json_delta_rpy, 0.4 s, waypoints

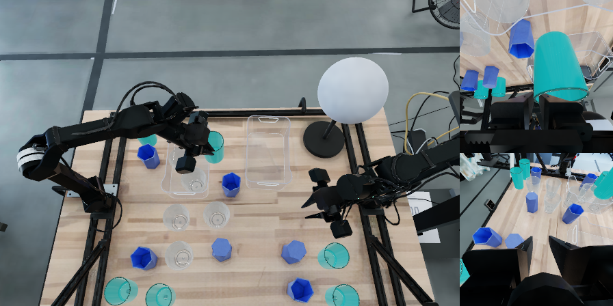R -81 -193 210, -16 67 -72, 97 23 1, 26. L 99 77 228, -11 -70 -70, 98 -21 5, 6. Camera -285 20 1018, 43 0 -90, -1 -100 -1

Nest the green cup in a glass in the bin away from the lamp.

{"right": {"position": {"x": -55.0, "y": -74.3, "z": -30.8}, "rotation": {"roll": -0.7, "pitch": -1.5, "yaw": 29.2}, "grip": 0.33}, "left": {"position": {"x": 52.6, "y": 28.8, "z": -0.8}, "rotation": {"roll": -0.1, "pitch": 0.4, "yaw": 17.1}, "grip": 0.00}}
